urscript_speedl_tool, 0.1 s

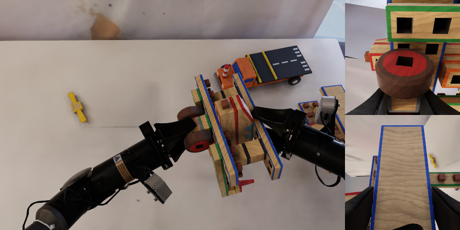R 172 527 273, -80 19 56, 20 98 -5, 63. L 32 506 244, 87 -16 47, 20 98 -4, 32. Camera 845, 0 88 48, 100 0 0

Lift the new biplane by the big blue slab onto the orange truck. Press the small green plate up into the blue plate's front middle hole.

speedl(in_tool([0.000, 0.000, 0.000, 0.00, 0.00, 0.03]), a=5) # right
rq_move(197) # right
speedl(in_tool([0.001, 0.008, -0.021, 0.00, 0.00, 0.00]), a=5) # left
rq_move(139) # left
